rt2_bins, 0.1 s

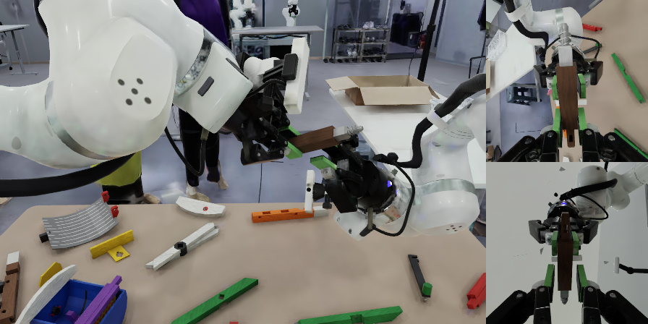R 396 -125 349, -40 66 64, -77 14 -62, 30. L 396 -83 359, 39 -66 -64, -77 15 -62, 20. Camera -90 -28 567, 90 3 -44, 3 -100 -2

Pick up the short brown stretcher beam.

0 129 127 127 128 128 128 168 128 128 128 128 128 128 255
